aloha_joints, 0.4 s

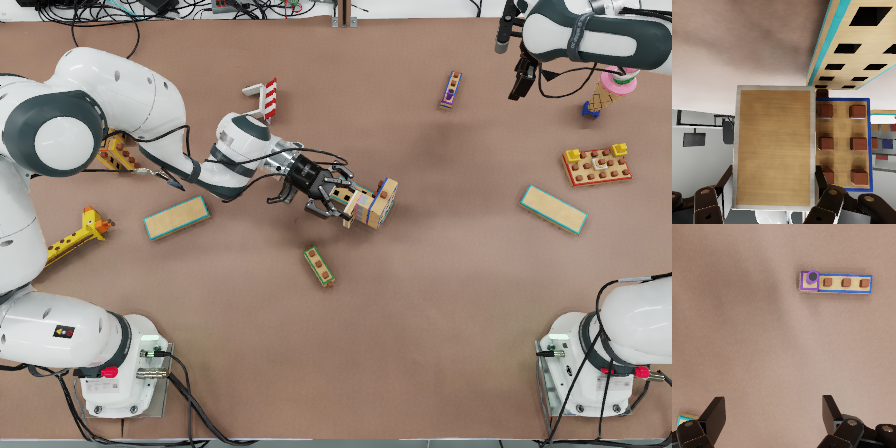R joints -7 12 20 -115 -4 127 -57, 576 -395 202, 0 0 -100, 95 -30 0, 82. L joints -10 39 -30 -119 -78 122 -30, 307 -8 107, -47 -85 -26, 88 -48 0, 64. Camera -89 23 1038, 35 1 -94, 0 -100 -1
[-0.176, 0.680, -0.519, -2.079, -1.358, 2.129, -0.522, 0.71, -0.123, 0.208, 0.350, -2.002, -0.068, 2.212, -0.988, 0.92]

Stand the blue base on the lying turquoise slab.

[-0.179, 0.694, -0.515, -2.071, -1.355, 2.129, -0.517, 0.26, -0.123, 0.208, 0.350, -2.002, -0.068, 2.212, -0.988, 0.91]
